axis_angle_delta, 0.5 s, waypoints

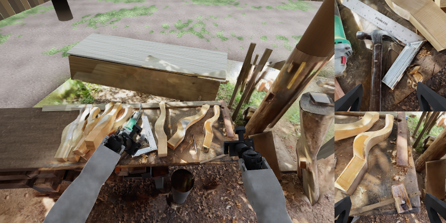R 596 -281 201, 79 -8 -61, 2 -99 14, 89. L 616 239 150, 51 -21 -84, -59 -79 -16, 67. Base. Camera 157 58 929, 66 0 -75, 0 -100 0

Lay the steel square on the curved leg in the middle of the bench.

right position: 0.0 0.0 0.0
left position: 2.5 -3.0 -3.1; rotation: 0.22 0.45 -0.87 32.4; gripper: 5.6
base: 0.0 0.0 -0.1
